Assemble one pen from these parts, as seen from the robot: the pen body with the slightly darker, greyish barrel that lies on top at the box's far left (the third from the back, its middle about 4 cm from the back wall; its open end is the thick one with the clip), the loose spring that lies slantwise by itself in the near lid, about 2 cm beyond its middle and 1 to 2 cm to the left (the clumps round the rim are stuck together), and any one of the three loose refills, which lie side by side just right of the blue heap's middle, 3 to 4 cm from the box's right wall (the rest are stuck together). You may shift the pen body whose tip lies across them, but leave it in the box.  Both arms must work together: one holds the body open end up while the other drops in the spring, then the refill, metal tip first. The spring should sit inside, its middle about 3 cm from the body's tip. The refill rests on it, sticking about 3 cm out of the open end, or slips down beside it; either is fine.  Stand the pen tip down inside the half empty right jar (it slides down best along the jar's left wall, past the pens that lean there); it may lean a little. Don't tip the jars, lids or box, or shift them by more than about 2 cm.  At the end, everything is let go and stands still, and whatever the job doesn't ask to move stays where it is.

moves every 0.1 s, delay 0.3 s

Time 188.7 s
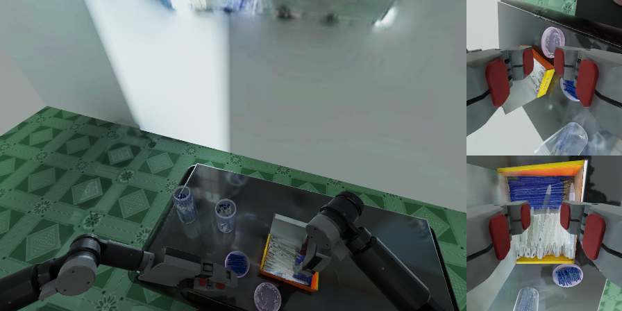C549 R565710310499600501459501409053e588619254 L499693290577564496436577500039e377618252 E500548

R501501501499503500500 L499499501
hold
Re505501501
Re505501501
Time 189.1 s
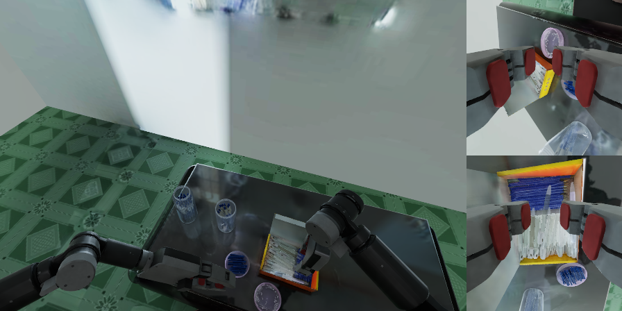C549 R566710311500600501455500411053e588619255 L500692290577564495436577503033e378619252 E500548

hold
hold
hold
hold
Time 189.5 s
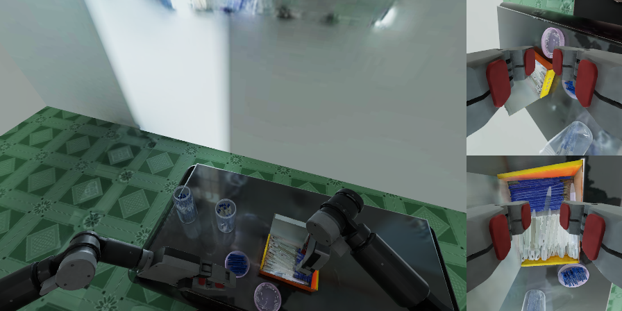C549 R566710311500600500454500411052e589619256 L500692290577564495436577503033e378619252 E500548

hold
hold
hold
hold
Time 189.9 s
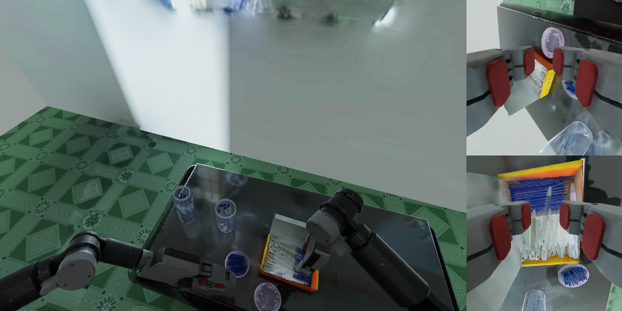C549 R566710311500600500454500411050e589619256 L500692290577564495436577503033e378619252 E500548

hold
hold
R500500500500500500505
hold
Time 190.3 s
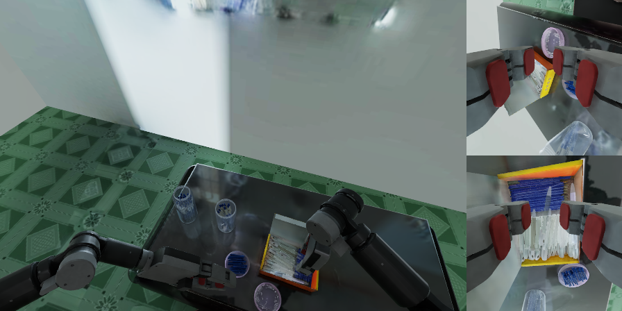C549 R566710311500600500454500411051e589619256 L500692290577564495436577503032e378619252 E500548

hold
hold
hold
hold
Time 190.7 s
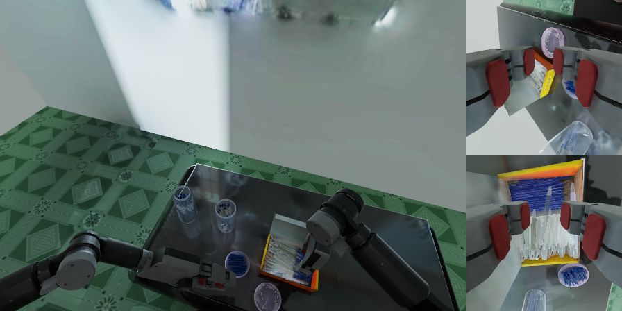C549 R566710311500600500454500411053e589619256 L500692290577564495436577503032e378619252 E500548

hold
hold
hold
hold
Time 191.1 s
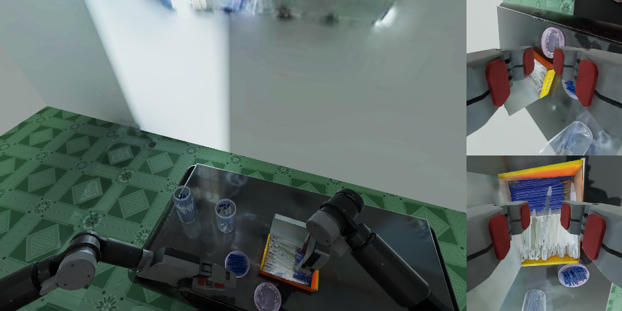C549 R566710311500600500454500411052e589619256 L500692290577564495436577503033e378619252 E500548

hold
hold
hold
hold
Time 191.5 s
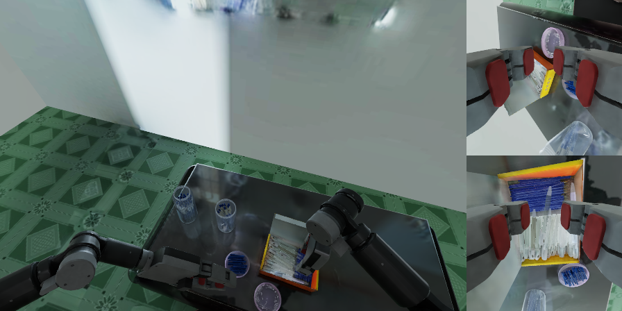C549 R566710311500600500454500411052e589619256 L500692290577564495436577503034e378619252 E500548

hold
hold
hold
hold
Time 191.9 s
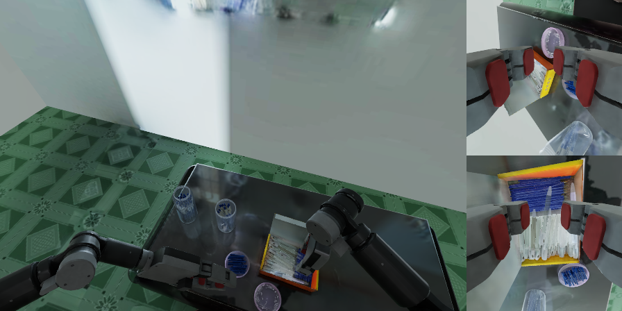C549 R566710311500600500454500411052e589619256 L500692290577564495436577503034e378619252 E500548

hold
hold
hold
hold
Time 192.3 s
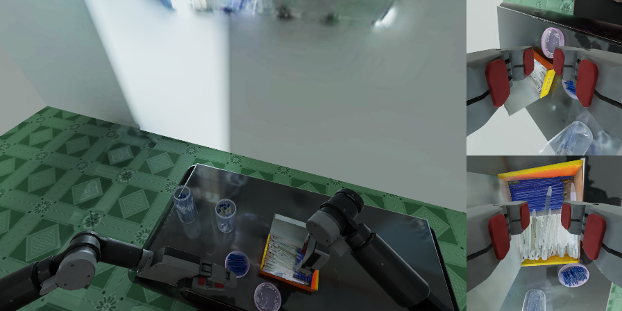C549 R566710311500600500454500411052e589619256 L500692290577564495436577503035e378619252 E500548

hold
hold
hold
hold
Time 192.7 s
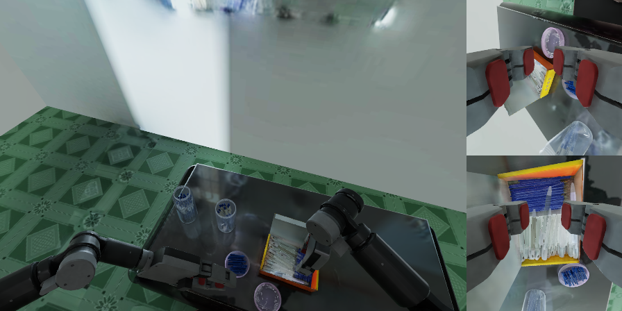C549 R566710311500600500454500411054e589619256 L500692290577564495436577503035e378619252 E500548

hold
hold
hold
hold
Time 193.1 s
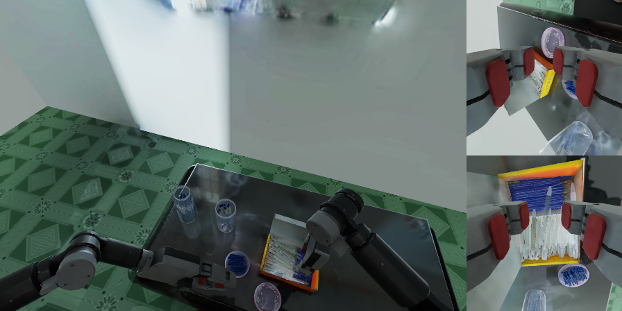C549 R566710311500600500454500411054e589619256 L500692290577564495436577503034e378619252 E500548

hold
hold
hold
hold
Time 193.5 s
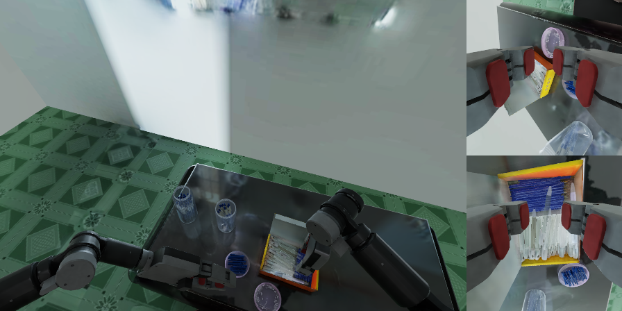C549 R566710311500600500454500411054e589619256 L500692290577564495436577503035e378619252 E500548

hold
hold
hold
hold
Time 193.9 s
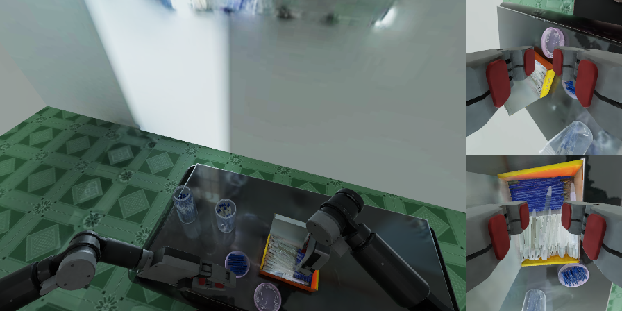C549 R566710311500600500454500411054e589619256 L500692290577564495436577503035e378619252 E500548

hold
hold
hold
hold
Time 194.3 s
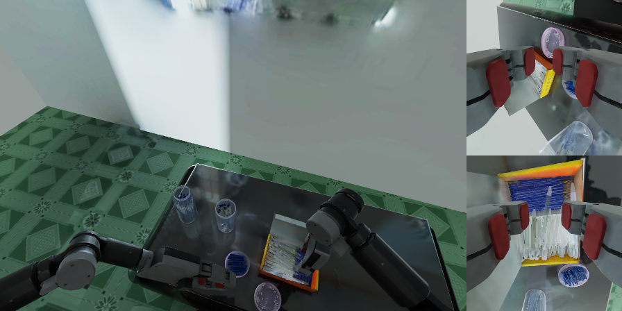C549 R566710311500600500454500411055e589619256 L500692290577564495436577503033e378619252 E500548

hold
hold
hold
hold
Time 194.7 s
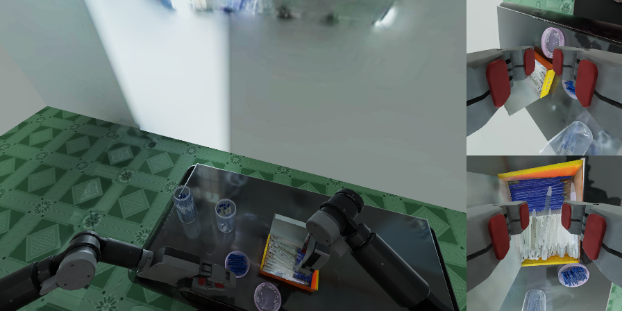C549 R566710311500600500454500411055e589619256 L500692290577564495436577503033e378619252 E500548

hold
hold
hold
hold
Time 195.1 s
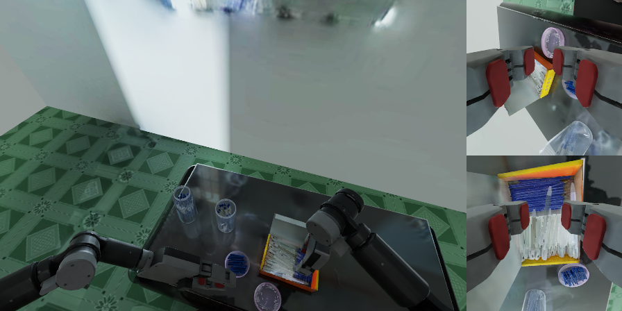C549 R566710311500600500454500411055e589619256 L500692290577564495436577503033e378619252 E500548

hold
hold
hold
hold
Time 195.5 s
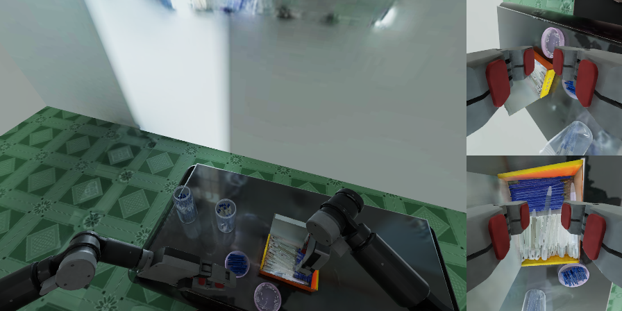C549 R566710311500600500454500411055e589619256 L500692290577564495436577503033e378619252 E500548

hold
hold
hold
hold
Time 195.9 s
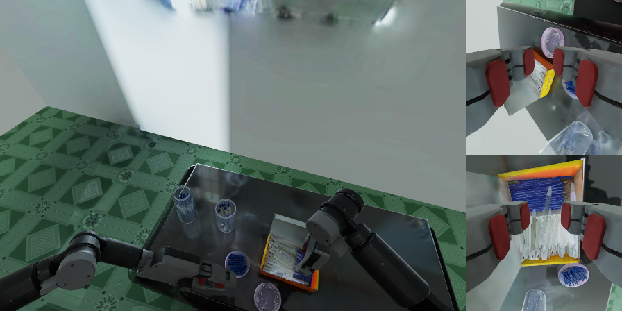C549 R566710311500600500454500411055e589619256 L500692290577564495436577503033e378619252 E500548

hold
hold
hold
hold
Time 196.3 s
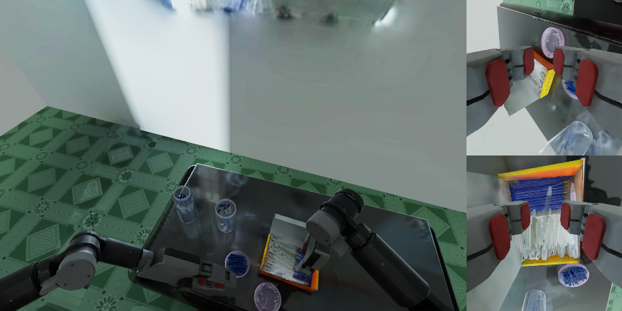C549 R566710311500600500454500411055e589619256 L500692290577564495436577503034e378619252 E500548

hold
R501504499500501500488
R502508497500502500487
R503509497500503500500
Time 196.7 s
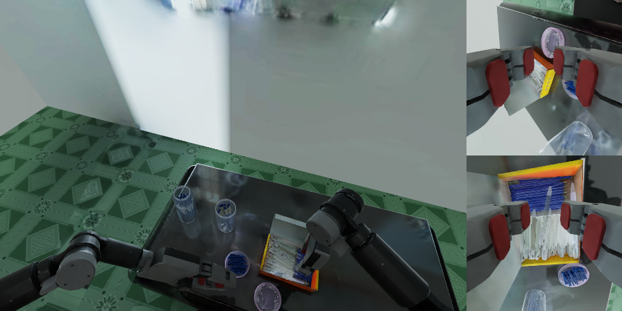C549 R566710311500600500454500411055e589619255 L500692290577564495436577503034e378619252 E500548

R503508497
R503507497500501500500
R502507497500502500500
R501505498
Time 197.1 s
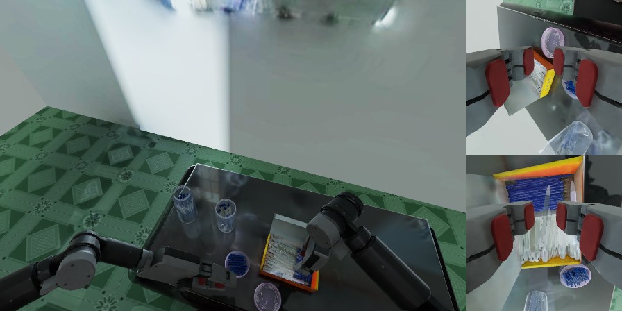C549 R566713310499600501452500412041e589619254 L500692290577564495436577503034e378619252 E500548

R501504498500501500488
R502504498500501500489
R502504499
R501504499
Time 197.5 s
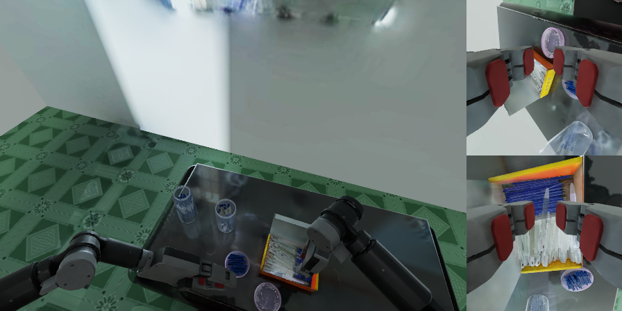C549 R567715309499600501450500414026e590620253 L500692290577564495436577503035e378619252 E500548

R501504499500501500500
R501504499e506501500
R501503499e506501500
R502502499500501500500
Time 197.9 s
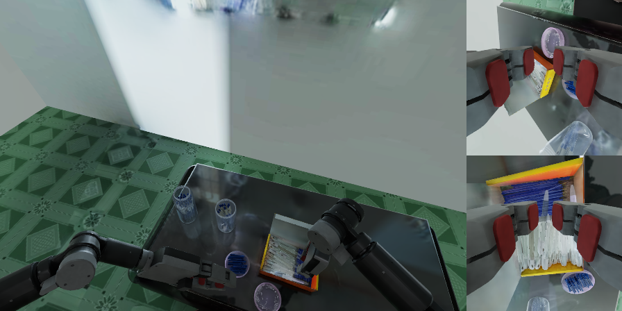C549 R567717309499600501449500414028e591620252 L500692290577564495436577503035e378619252 E500548

R501502499
R500503499
R500503499
R501502499
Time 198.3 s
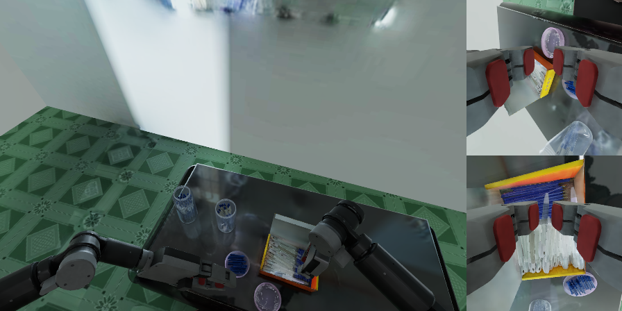C549 R568718308499600501448500415026e592621252 L500692290577564495436577503035e378619252 E500548

R501502499500501499500
R501503499
R501503499
R501502499
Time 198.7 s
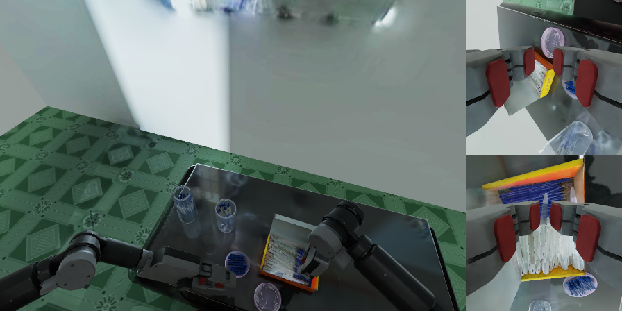C549 R569719308500600501447500415024e592621251 L500692290577564495436577503035e378619252 E500548

R501502499500501500500
R500502500
hold
hold
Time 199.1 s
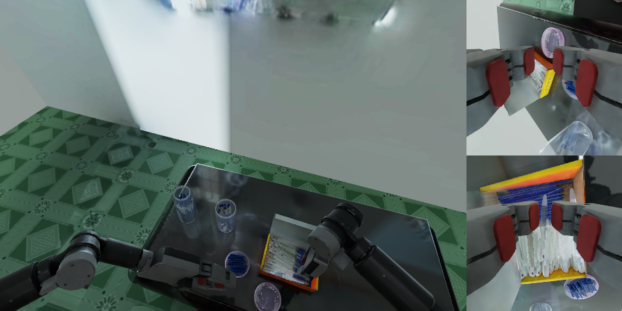C549 R568719307500600501447500415023e592621251 L500692290577564495436577503034e378619252 E500548

hold
hold
hold
hold
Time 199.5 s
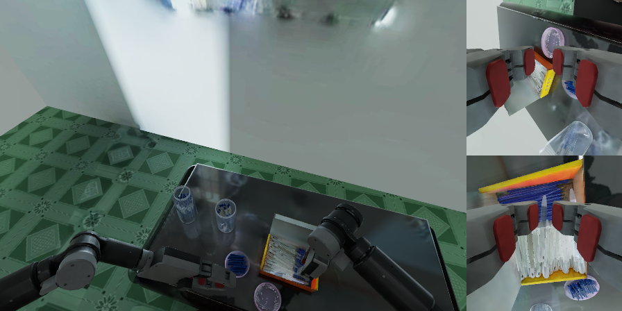C549 R568720307500600501446500416023e592621251 L500692290577564495436577503035e378619252 E500548

hold
hold
hold
hold
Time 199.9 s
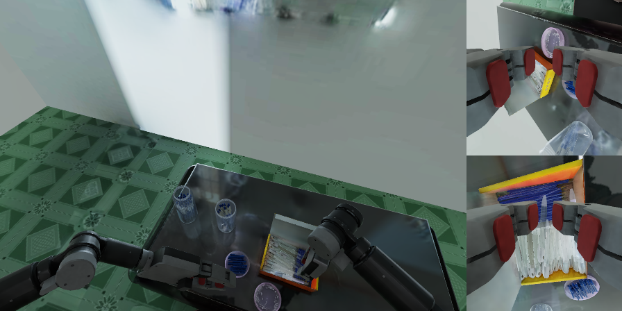C549 R568720307500600501446500416025e592621251 L500692290577564495436577503034e378619252 E500548

hold
hold
hold
hold
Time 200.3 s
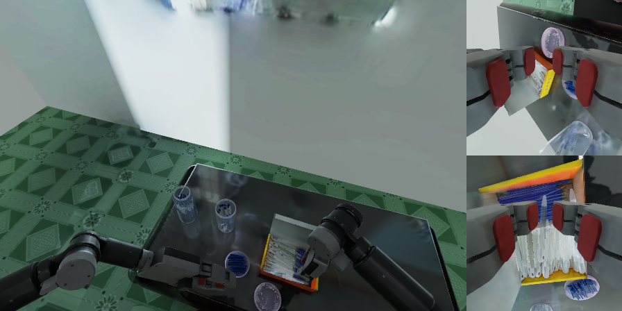C549 R568720307500600501446500416027e592621251 L500692290577564495436577503033e378619252 E500548

hold
hold
hold
hold
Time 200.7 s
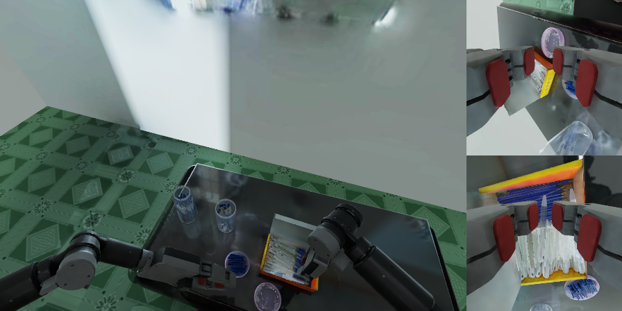C549 R568720307500600501446500416028e592621251 L500692290577564495436577503033e378619252 E500548

hold
hold
hold
hold
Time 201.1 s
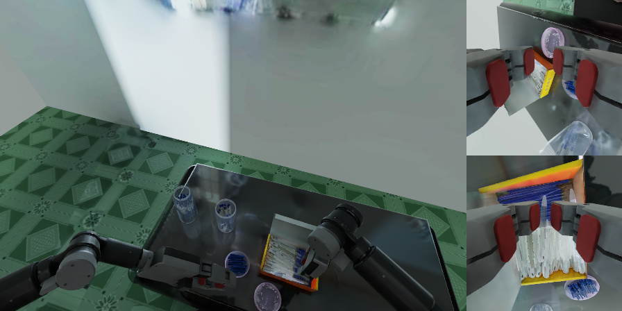C549 R568720307500600501446500416026e592621251 L500692290577564495436577503033e378619252 E500548

hold
hold
hold
hold
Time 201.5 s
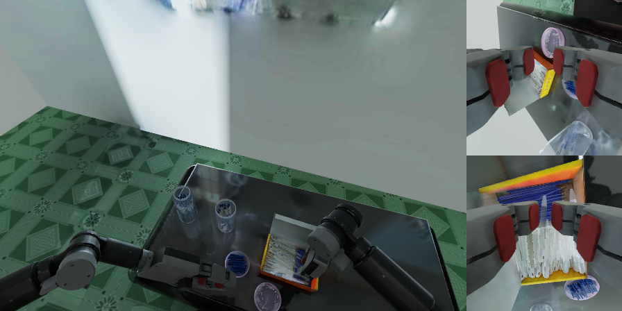C549 R568720307500600501446500416024e592621251 L500692290577564495436577503034e378619252 E500548

hold
hold
hold
hold
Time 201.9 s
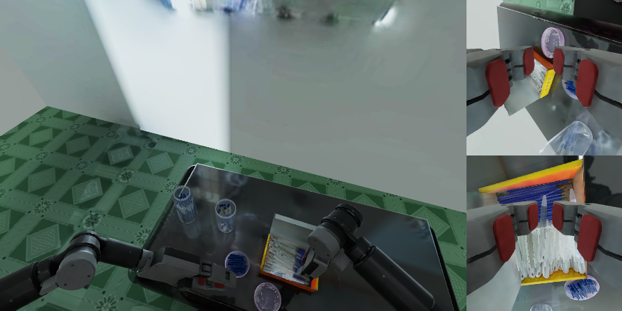C549 R568720307500600501446500416026e592621251 L500692290577564495436577503034e378619252 E500548

hold
hold
hold
hold
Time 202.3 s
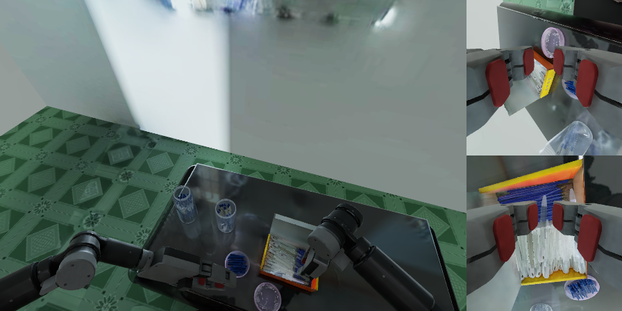C549 R568720307500600501446500416027e592621251 L500692290577564495436577503034e378619252 E500548

hold
hold
hold
hold
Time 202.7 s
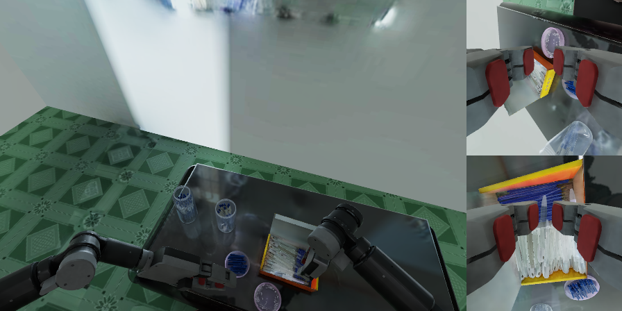C549 R568720307500600501446500416028e592621251 L500692290577564495436577503034e378619252 E500548

hold
hold
hold
hold
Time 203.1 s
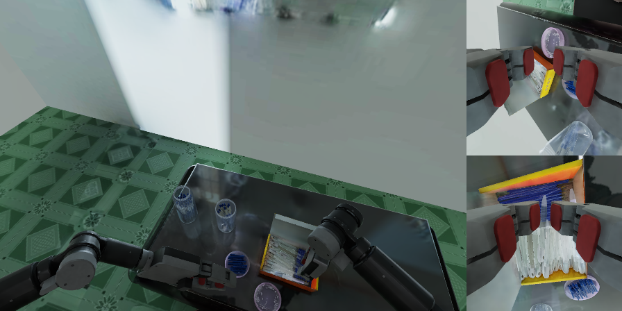C549 R568720307500600501446500416026e592621251 L500692290577564495436577503035e378619252 E500548

hold
hold
hold
hold
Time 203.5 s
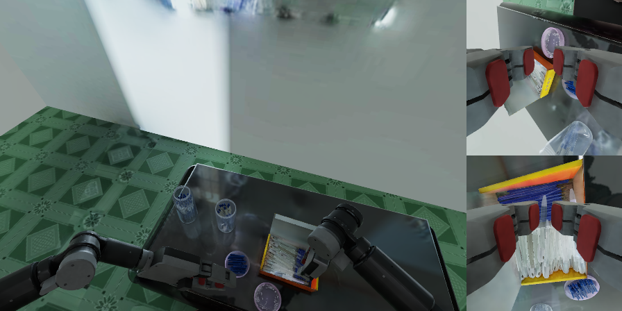C549 R568720307500600501446500416022e592621251 L500692290577564495436577503035e378619252 E500548

hold
hold
hold
hold
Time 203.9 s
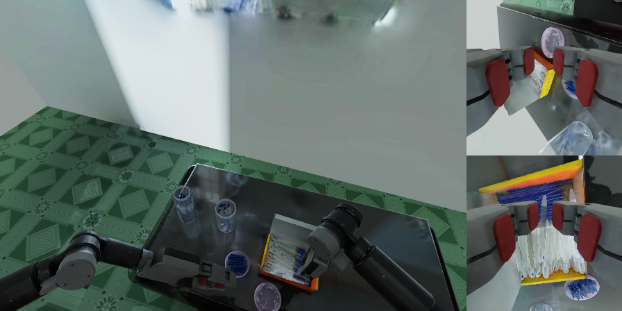C549 R568720307500600501446500416024e592621251 L500692290577564495436577503035e378619252 E500548

R500501500
R501502500
R501503500
R501503500
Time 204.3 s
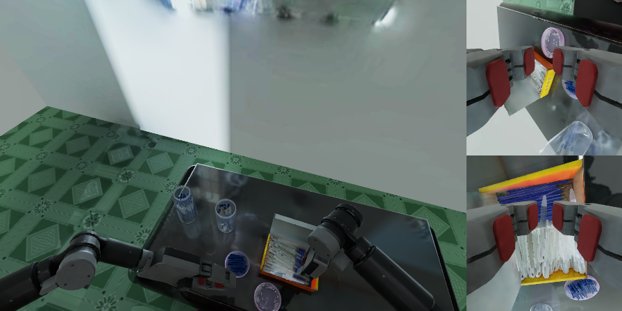C549 R568720307500600501446500416026e592621251 L500692290577564495436577503035e378619252 E500548

R500503500
R500503500
R500503500
hold
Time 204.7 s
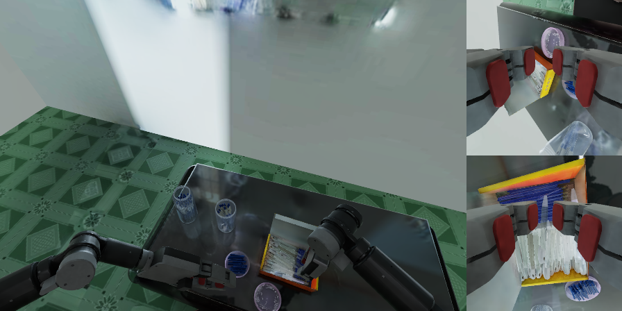C549 R569721308500600501446500416027e592621251 L500692290577564495436577503035e378619252 E500548

R500501500
R501502500
R501503499
R501503499
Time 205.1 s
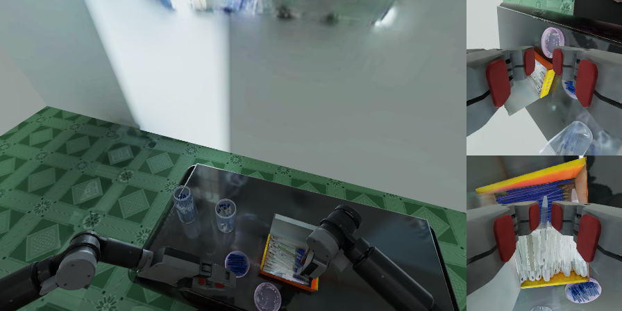C549 R569722308500600501446500416028e592621251 L500692290577564495436577503034e378619252 E500548

R500503500
R500502500
R501502500
R500502500
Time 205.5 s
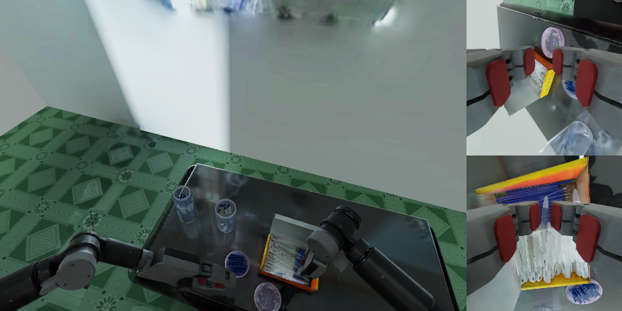C549 R569723308500600501446501416025e592621251 L500692290577564495436577503033e378619252 E500548

R500503500
R500503500
R501502500
R501502500
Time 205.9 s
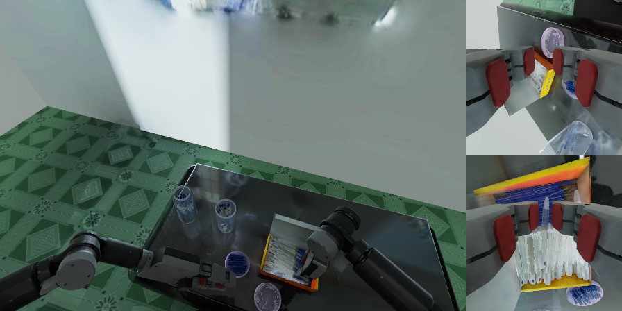C549 R569724308500600501446501416023e592621251 L500692290577564495436577503033e378619252 E500548

R500503500
R500503500
R501503500
hold
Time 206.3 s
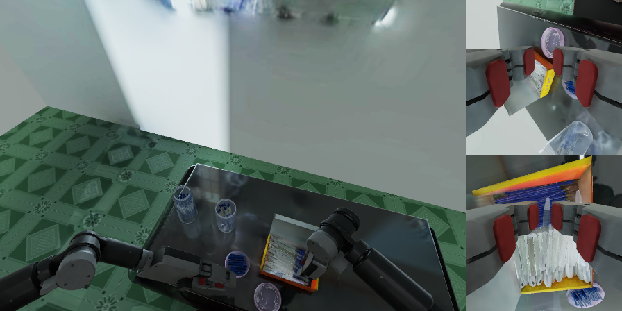C549 R569724308500600501446501416026e592621251 L500692290577564495436577503033e378619252 E500548

hold
hold
hold
hold
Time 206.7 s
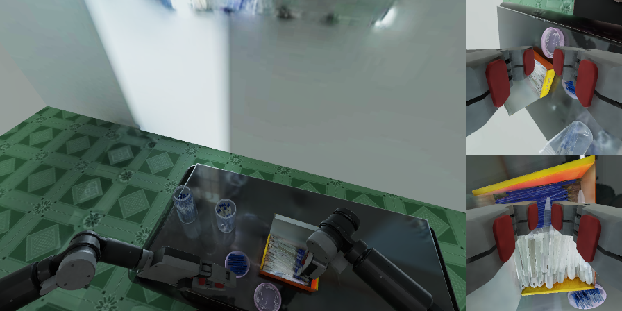C549 R570725308500600501446501416026e593621251 L500692290577564495436577503033e378619252 E500548

hold
R500500500500500500490
R500500499500500500490
hold
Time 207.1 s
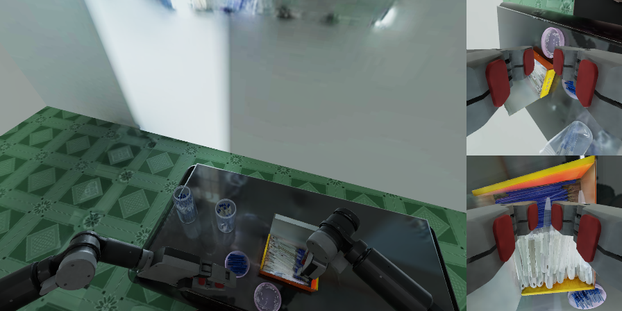C549 R570725308500600501446501416026e593621251 L500692290577564495436577503033e378619252 E500548

hold
hold
hold
hold
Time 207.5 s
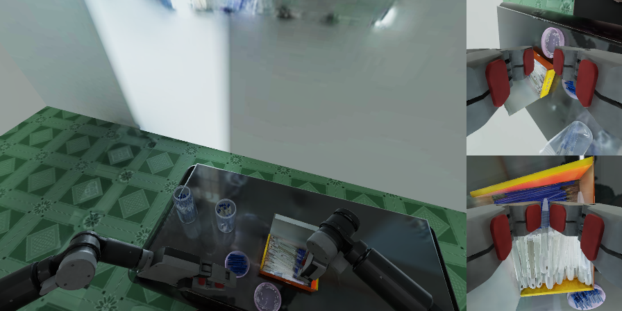C549 R570725308500600501446501416014e593621251 L500692290577564495436577503034e378619252 E500548

hold
hold
hold
hold
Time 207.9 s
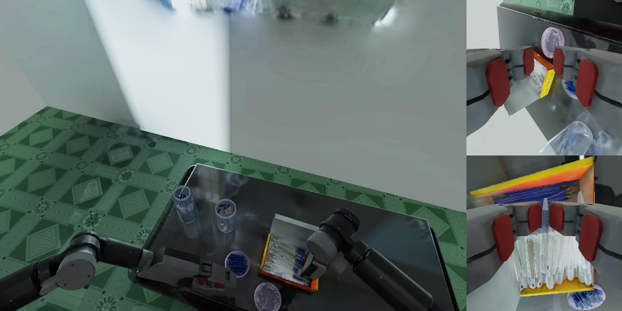C549 R570725308500600501446501416015e593621251 L500692290577564495436577503034e378619252 E500548

hold
hold
hold
hold
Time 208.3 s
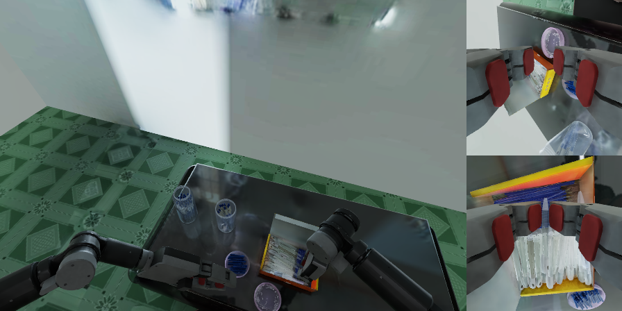C549 R570725308500600501446501416015e593621251 L500692290577564495436577503035e378619252 E500548

hold
hold
hold
hold
